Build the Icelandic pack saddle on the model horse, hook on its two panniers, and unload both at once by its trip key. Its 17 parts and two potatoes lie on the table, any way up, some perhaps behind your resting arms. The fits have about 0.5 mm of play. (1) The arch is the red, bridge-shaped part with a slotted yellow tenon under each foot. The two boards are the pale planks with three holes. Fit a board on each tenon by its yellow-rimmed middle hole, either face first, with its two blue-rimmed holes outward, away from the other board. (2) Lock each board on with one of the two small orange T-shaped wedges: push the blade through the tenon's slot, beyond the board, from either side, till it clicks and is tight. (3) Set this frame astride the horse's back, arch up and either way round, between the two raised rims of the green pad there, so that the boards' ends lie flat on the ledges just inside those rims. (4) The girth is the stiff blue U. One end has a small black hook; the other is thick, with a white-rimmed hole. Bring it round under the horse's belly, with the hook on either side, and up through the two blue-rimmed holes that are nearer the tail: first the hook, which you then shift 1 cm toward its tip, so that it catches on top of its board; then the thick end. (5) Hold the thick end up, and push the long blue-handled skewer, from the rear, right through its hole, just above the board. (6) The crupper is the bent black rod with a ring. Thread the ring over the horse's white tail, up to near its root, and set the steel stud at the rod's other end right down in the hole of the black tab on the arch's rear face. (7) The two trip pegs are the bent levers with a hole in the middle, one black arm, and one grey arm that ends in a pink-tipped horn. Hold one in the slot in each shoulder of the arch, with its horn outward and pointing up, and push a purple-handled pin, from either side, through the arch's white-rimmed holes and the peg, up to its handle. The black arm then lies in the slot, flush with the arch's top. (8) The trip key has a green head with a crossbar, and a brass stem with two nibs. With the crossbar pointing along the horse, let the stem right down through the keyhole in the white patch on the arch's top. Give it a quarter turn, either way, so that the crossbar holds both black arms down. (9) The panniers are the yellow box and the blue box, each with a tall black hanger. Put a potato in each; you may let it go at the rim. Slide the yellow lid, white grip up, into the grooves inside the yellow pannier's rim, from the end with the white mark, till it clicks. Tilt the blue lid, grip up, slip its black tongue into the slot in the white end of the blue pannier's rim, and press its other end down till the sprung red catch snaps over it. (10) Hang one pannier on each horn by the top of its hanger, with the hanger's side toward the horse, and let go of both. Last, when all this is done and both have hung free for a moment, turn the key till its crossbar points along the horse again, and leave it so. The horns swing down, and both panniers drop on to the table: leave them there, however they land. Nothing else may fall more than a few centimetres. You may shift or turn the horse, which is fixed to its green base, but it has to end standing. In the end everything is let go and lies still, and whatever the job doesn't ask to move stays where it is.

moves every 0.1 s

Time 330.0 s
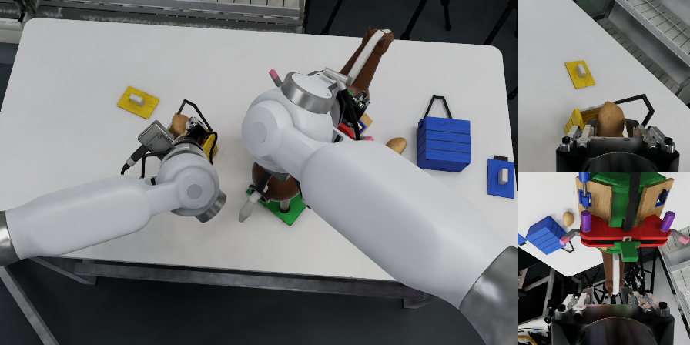C569 R536682356539570560418496558038e565601249 L460739365485571569574462555040e390665281

L500509500
L500510500
L500509500
L501506500499500500515
L501503500500500500515
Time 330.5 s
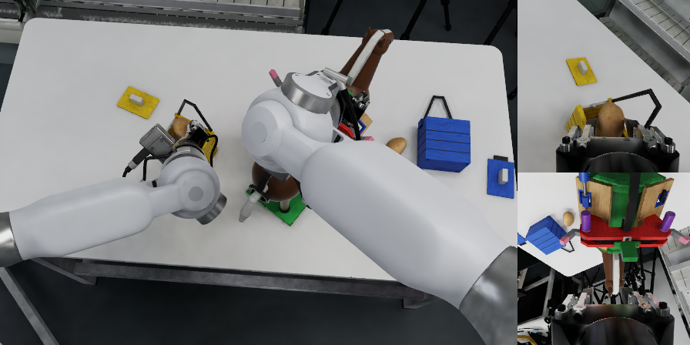C569 R536682356539570560418496558038e565601249 L460742365485571569574462555045e390666281

L501501500500500500513
hold
L501502500
L501502499
hold
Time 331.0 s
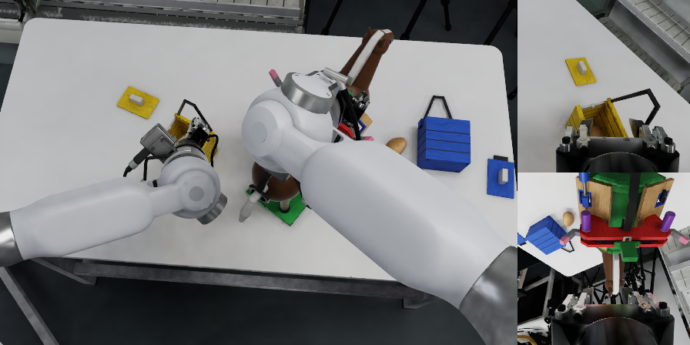C569 R536682356539570560418496558038e565601249 L460742365485571569574462555053e390666281

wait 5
L501492495
L502483490
L504475488
L504474489
L494479493501505501500
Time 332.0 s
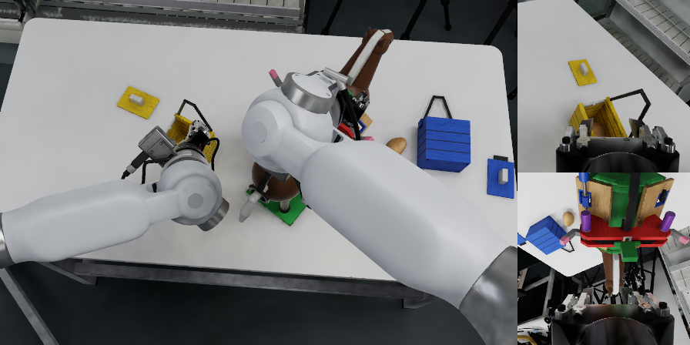C569 R536682356539570560418496558039e565601249 L461735360485571569576463554053e388662279

L484484498501510503500
L476496504501513505494
L476505509501515506494
L474513512501515506495
L476516514501516506500
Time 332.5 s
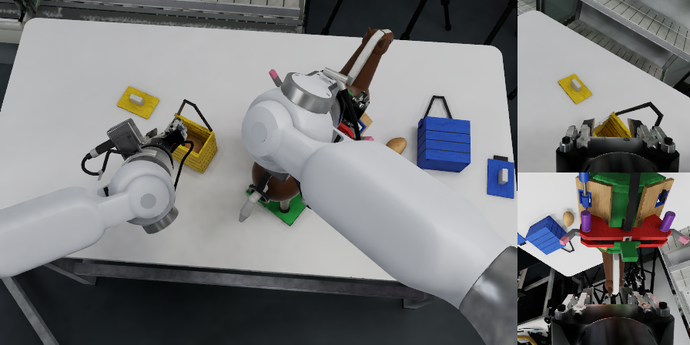C569 R536682356539570560418496558039e565601249 L452735364498568573590470531048e376662269

L475519514500516507500
L475519516500515507500
L475519517501515507500
L475520517501516507500
L475520516500515507500
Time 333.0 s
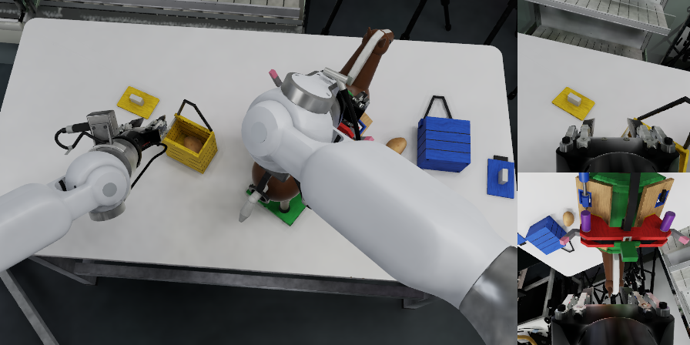C569 R536682356539570560418496558039e565601249 L442745372513568572598481500048e369664262

L476519516500514506500
L477517516501513506500
L476518516501512506500
L478517515500512505500
L478516515500511505500
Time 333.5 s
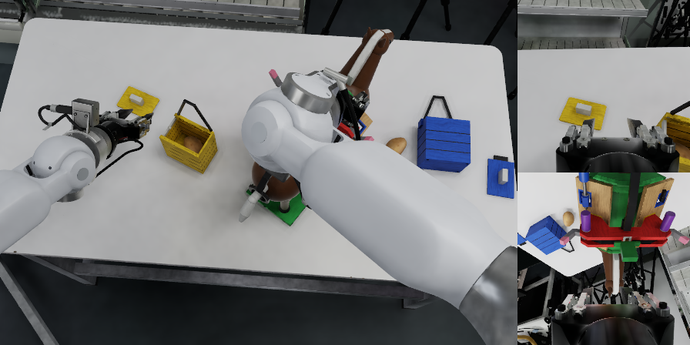C569 R536682356539570560418496558039e565601249 L434753380525568568596490474048e368665261

L479515516501510505500
L482514514500508505500
L484511510500506504500
L488507509500505502500
L489507507500503502500
